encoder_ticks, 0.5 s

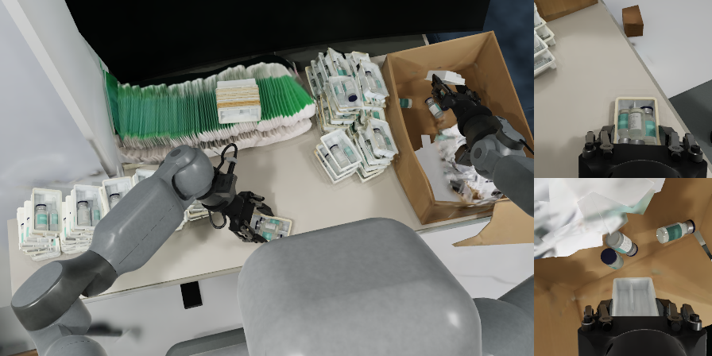R joints -14 23 -59 65 -64 -15 1, 649 -550 87, 88 -9 -46, 26 91 33, 60. L joints 13 -69 44 -68 -1 6 66, 403 -65 18, -26 -54 -80, -90 44 0, 60. Camera -18 38 1350, 38 -9 -92, -23 -97 0
1890,2310,1372,2784,1318,1881,2057,60,2197,1262,2545,1277,2037,2116,2795,60

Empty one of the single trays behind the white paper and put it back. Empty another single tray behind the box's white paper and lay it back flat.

1912,2319,1338,2775,1219,1873,2037,58,2197,1262,2546,1277,2036,2116,2794,57
